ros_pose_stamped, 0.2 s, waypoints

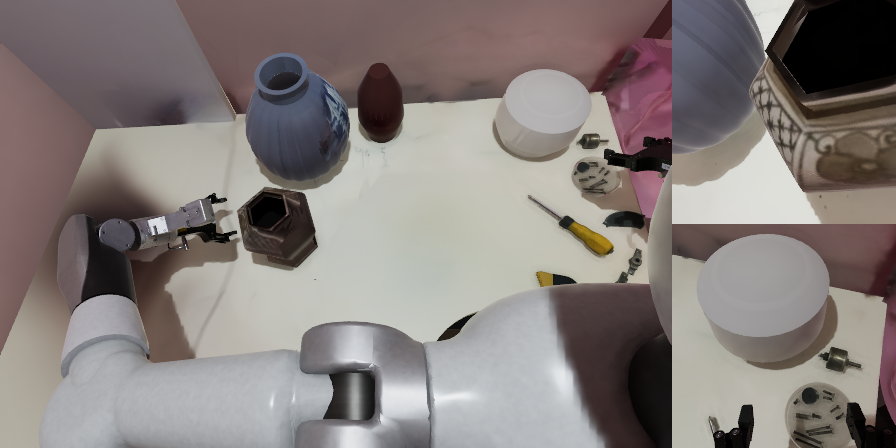R 431 -249 181, 73 24 -64, 30 -95 0, 69. L 355 557 76, 49 -48 -73, -87 -28 -40, 69. Camera 5 206 844, 39 12 -91, 3 -99 -11
right_pose: {position: {x: 0.4309, y: -0.2494, z: 0.1810}, orientation: {x: -0.895, y: -0.139, z: -0.419, w: 0.067}}
right_gripper: {position: 0.0694}
left_pose: {position: {x: 0.3552, y: 0.5573, z: 0.0763}, orientation: {x: 0.712, y: -0.598, z: 0.367, w: 0.029}}
left_gripper: {position: 0.0694}

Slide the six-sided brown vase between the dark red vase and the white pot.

right_pose: {position: {x: 0.4306, y: -0.2491, z: 0.1814}, orientation: {x: -0.895, y: -0.138, z: -0.418, w: 0.066}}
left_pose: {position: {x: 0.3359, y: 0.5366, z: 0.0563}, orientation: {x: 0.709, y: -0.609, z: 0.350, w: 0.061}}
